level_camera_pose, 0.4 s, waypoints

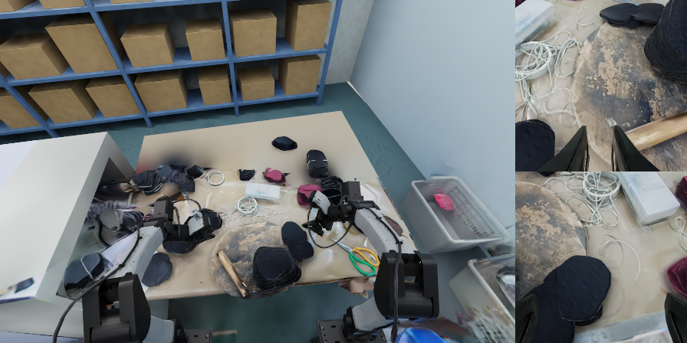R 180 753 416, -67 67 32, 46 4 89, 98. L -195 753 347, 74 61 26, 33 1 -94, 20. Camera 895, -2 76 65, 100 3 0
R545688354433567532546504589098 L451688337574561526533501406020

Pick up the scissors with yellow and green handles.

R571692336439568541556500583098 L451688337574562526533500406020
